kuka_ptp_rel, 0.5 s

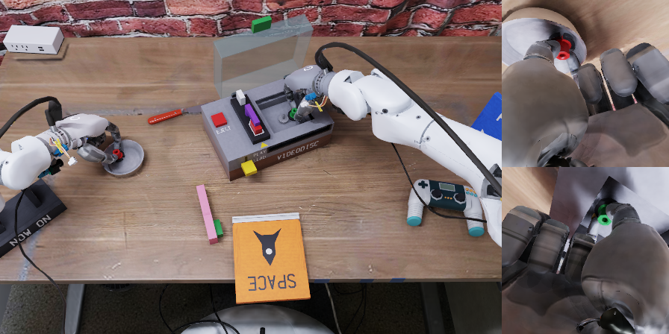R joints 10 -33 -88 -66 -16 -4 17, 707 -87 68, 5 -5 -100, -98 -17 -4, 13, tips -56 -153 231, -54 -173 231, -28 -144 134, -8 -148 132, 10 -153 129. L joints 31 53 34 -65 27 -25 -11, 613 339 21, 2 -18 -98, 100 8 0, 11, tips -63 156 216, -64 177 217, -32 146 134, -10 144 129, 6 152 117. Camera 40 13 880, 53 1 -85, 1 -100 0

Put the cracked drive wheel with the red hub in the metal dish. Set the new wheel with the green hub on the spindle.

R: PTP_REL {A1 -0.08, A2 0.10, A3 0.15, A4 0.04, A5 -0.16, A6 -0.11, A7 -0.10}
R: GRIP(29.7)
R: SET_thumb({thumb_x -3.9, thumb_y 6.9, thumb_z 2.3})
R: SET_index({index_x -2.0, index_y -5.5, index_z 1.8})
L: PTP_REL {A1 0.09, A2 0.05, A3 -0.16, A4 -0.46, A5 -0.21, A6 0.40, A7 -0.57}
L: GRIP(27.7)
L: SET_thumb({thumb_x -3.4, thumb_y -6.1, thumb_z 2.2})
L: SET_index({index_x -1.7, index_y 4.2, index_z 1.2})
